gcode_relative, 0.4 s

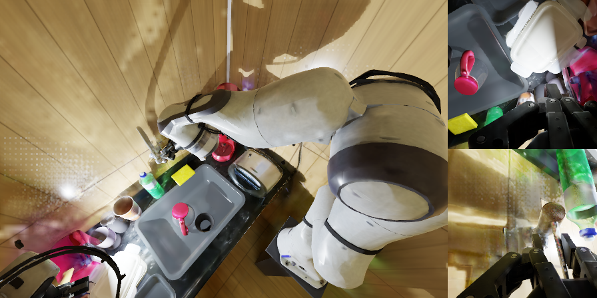R 618 -114 356, 52 49 -70, -68 74 1, 26. L 382 263 405, 19 -9 -98, 43 90 0, 0. Camera 150 0 921, 43 -43 -79, -71 -70 0

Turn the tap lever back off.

T1 G91 G1 X2.5 Y-3.1 Z-1.1 A0.4 B0.4 C-0.5 S26.0
T2 G91 G1 X0.0 Y0.0 Z0.0 A0.0 B0.0 C0.0 S0.4
